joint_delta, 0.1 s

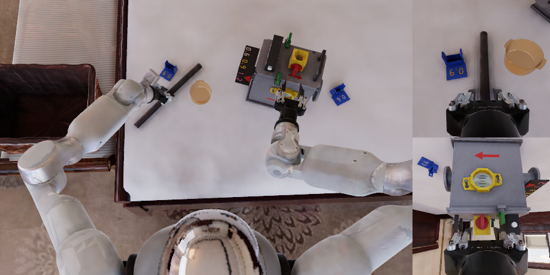R joints 21 32 -89 122 -93 -24 -76, 555 -276 261, 91 -25 -33, 27 96 1, 45. L joints 4 -55 53 -63 -58 32 12, 646 135 -2, 41 -36 -84, -68 -73 -1, 36. Camera 51 11 1278, 31 -1 -95, 0 -100 1

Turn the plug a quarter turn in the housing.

R500493496525488499481501 L476505548494459480485501
